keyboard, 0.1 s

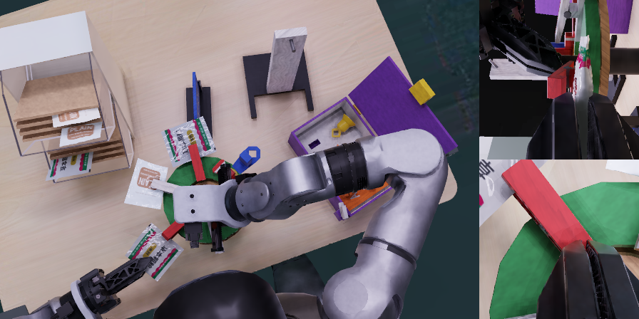R -72 842 86, -66 75 -5, -9 -1 100, 0. L -139 856 12, 84 1 54, 0 100 -1, 3. Camera 968, 0 98 20, 100 0 0

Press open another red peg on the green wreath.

L> d2 w2 x3
